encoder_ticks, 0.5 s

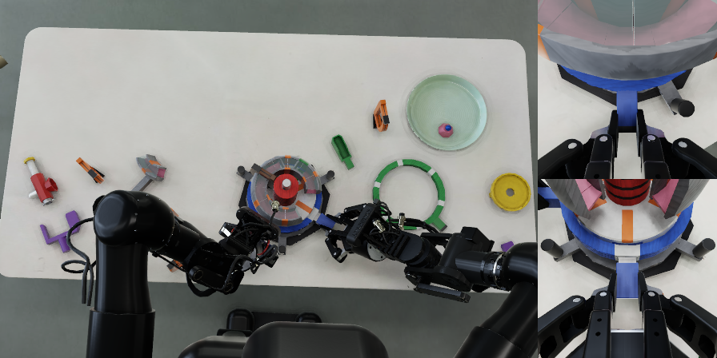R joints 75 -33 -34 97 -98 -5 -8, 325 -92 69, 32 56 -76, 87 -50 -1, 24. L joints -97 2 43 -106 28 13 32, 285 64 69, 29 -18 -94, -51 -86 0, 18. Camera 140 29 1358, 21 1 -98, 5 -100 0
2897,1676,1661,3154,939,1992,1958,24,941,2069,2542,847,2371,2195,2415,18

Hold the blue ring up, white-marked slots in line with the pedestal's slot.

2899,1693,1670,3143,949,1999,1957,0,941,2069,2542,847,2371,2195,2415,0
